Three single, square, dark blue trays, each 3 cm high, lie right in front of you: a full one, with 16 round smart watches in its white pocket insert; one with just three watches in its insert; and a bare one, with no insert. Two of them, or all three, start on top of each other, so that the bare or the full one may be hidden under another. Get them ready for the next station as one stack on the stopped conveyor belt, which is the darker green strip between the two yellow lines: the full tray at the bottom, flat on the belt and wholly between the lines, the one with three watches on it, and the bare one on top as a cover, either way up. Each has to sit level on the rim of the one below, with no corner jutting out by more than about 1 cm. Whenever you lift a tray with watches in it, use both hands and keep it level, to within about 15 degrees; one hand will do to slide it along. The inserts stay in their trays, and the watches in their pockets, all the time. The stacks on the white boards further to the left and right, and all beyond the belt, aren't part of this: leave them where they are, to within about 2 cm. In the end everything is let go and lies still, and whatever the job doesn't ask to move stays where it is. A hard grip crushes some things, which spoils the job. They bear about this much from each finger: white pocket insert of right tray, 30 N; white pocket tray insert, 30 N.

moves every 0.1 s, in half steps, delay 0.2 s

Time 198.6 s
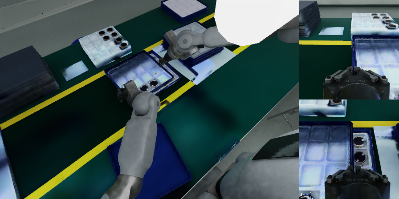C559 R514674417470587540579500561006e621579371 L456674373449557564578500562006e480629234

R551510548 L549516544
R540516539 L540520536e515492544
R524522521 L524528518497500500495e502490528
R512526507 L510530506
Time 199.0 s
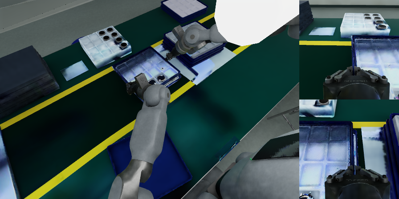C559 R525676428469587540579500562006e627575371 L467675384449557565578499562006e486631245

R503522500 L504528498
R501516498e489488504 L500522497
R501510498e492486504 L501514496
L503510497
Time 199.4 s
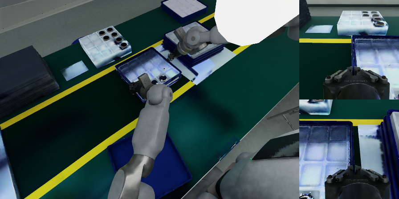C559 R527680430469587540579500561006e627576371 L469679386449557564578500562006e486630248

L503508497
L503508497
L503508497
L501508498
L501506498
L501504498
L501504498
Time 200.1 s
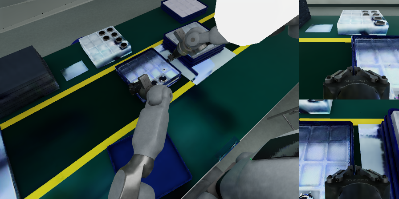C559 R527680430469587540579500562006e626574372 L469679385449557564578500562006e487630248

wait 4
R500500500500498500514 L500500500500500500514
R500500500500498500510 L500500500500500500510
R500500500500500500507 L500498500500498500507
R497500495
R497500495
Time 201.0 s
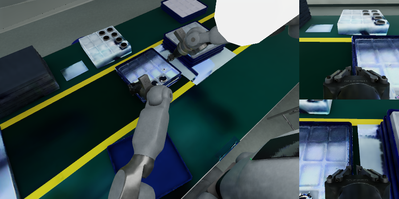C559 R528680430470586540579499562013e627574372 L469680385449557564578501562013e487630248

R497500495
R498496496 L502496501
R498490496 L502490501
R497482497 L502482501
R496476499 L502476501
R495464496e505470504 L497462497
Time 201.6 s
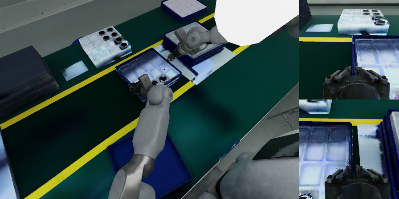C559 R528680430470587540579499562014e627574372 L470679385449558563578500563013e487630248

R497452495e507464504 L492452494e473484498
R499454473502502501500 L488448464503500503500e460486466
R503462447 L484456429502502504500
R498478412500504500511 L491480393499504502512
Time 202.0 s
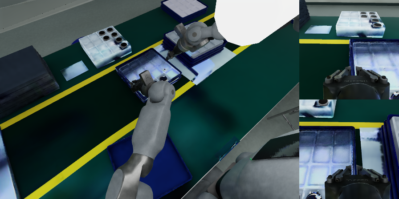C559 R526672427469587539579500562014e628569372 L472672384450558564579499562014e484629246

R494484398500506500511 L493482381502504501512
R493496384500504500508 L492488373500504503508
R495502385500504500500 L495492376502504501500
R499508384 L494494374502504501500
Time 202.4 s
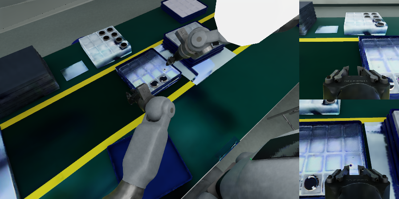C559 R526668410471586541581500559023e631568372 L471669363452558566581500559025e476627227

R495508385498504499500e493542496 L492496373500504503500e485466369
R494510383e485550496 L494498377500504503500e491458372
R490512382499504502500 L495502376502504501500
R495512385500504500500 L491502374
